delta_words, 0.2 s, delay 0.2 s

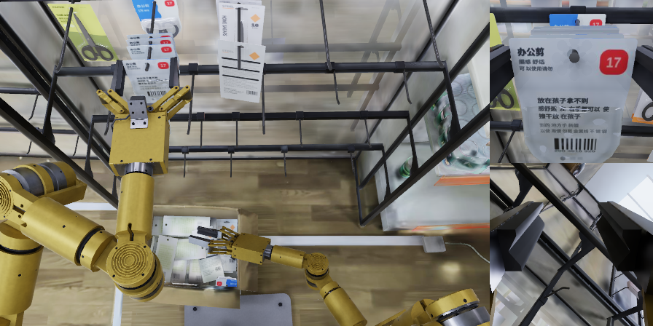R -163 1312 250, -94 22 26, -33 -71 -62, 43. L -183 664 442, -5 18 98, 100 1 5, 83. Camera 1909, -1 94 35, 100 1 0

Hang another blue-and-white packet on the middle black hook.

R right 0 open 1 L up 1 open 8
